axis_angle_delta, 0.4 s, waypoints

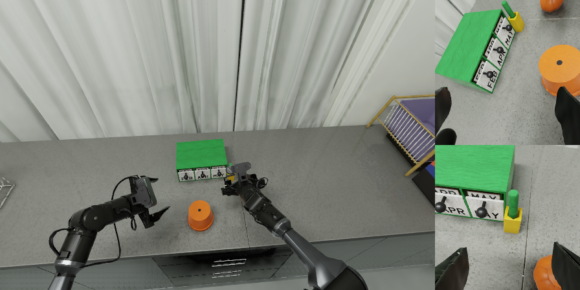R 391 -131 157, 78 14 -61, 20 -98 2, 68. L 301 133 236, 58 -58 -58, -81 -32 -49, 86. Camera -50 -27 854, 66 -4 -75, -7 -100 0

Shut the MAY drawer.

right position: -0.3 1.1 -0.8; rotation: 0.56 0.33 0.76 2.0; gripper: 6.9
left position: 0.0 0.0 0.0; rotation: -0.24 -0.51 0.83 0.1; gripper: 8.7
